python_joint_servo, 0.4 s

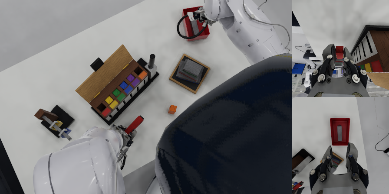R joints -34 -70 78 -72 -71 28 80, 538 -350 149, 32 -13 -94, -40 -92 -1, 42. L joints -39 -103 91 -97 152 7 -19, 343 95 77, 6 -33 -94, 96 27 -4, 23. Camera 260 71 1023, 16 -10 -98, -54 -84 0
right.servo_j([-0.599, -1.223, 1.353, -1.253, -1.232, 0.486, 1.395])
right.gripper.move(0.042)
left.servo_j([-0.675, -1.805, 1.582, -1.687, 2.659, 0.130, -0.331])
left.gripper.move(0.023)

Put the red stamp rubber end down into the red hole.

right.servo_j([-0.550, -1.068, 1.213, -1.415, -1.115, 0.621, 1.527])
left.servo_j([-0.778, -1.710, 1.465, -1.809, 2.527, 0.055, -0.203])
left.gripper.move(0.000)
